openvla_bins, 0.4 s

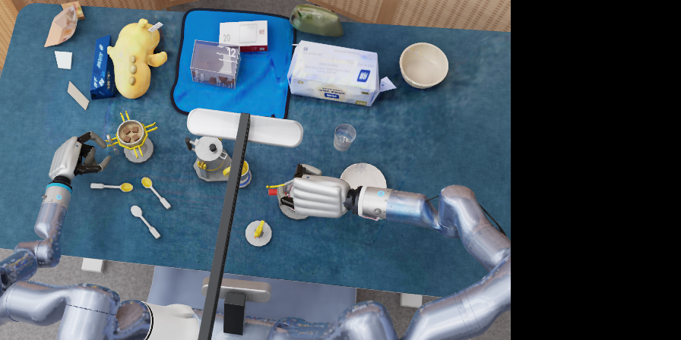R 110 31 1293, -3 -4 100, -99 10 -3, 99, tips -21 70 138, -27 161 137, -27 82 75, -44 82 67, -61 88 57. L -361 -43 1537, 93 -31 22, -36 -88 30, 26, tips 31 94 113, 58 122 134, 54 83 87, 90 89 99, 80 91 59. Camera 1505, 0 -32 -95

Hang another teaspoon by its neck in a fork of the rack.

128 128 128 128 128 128 251 128 128 128 128 128 128 128 128 128 128 128 128 128 128 128 127 154 108 132 109 161 81 128 128 128 128 128 128 128 128 128 128 128 128 128 128 128
